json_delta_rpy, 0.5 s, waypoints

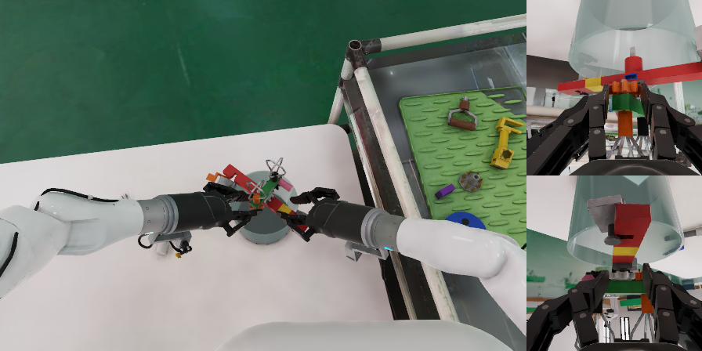R 535 -52 173, 39 60 -69, -81 58 4, 36. L 542 23 167, 33 -63 -70, 87 49 -2, 33. Camera 235 -3 1037, 40 1 -92, 2 -100 0

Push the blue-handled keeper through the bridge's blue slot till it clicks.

{"right": {"position": {"x": 8.3, "y": 10.6, "z": -15.1}, "rotation": {"roll": -1.6, "pitch": 0.6, "yaw": -1.8}, "grip": 0.38}, "left": {"grip": 0.00}}
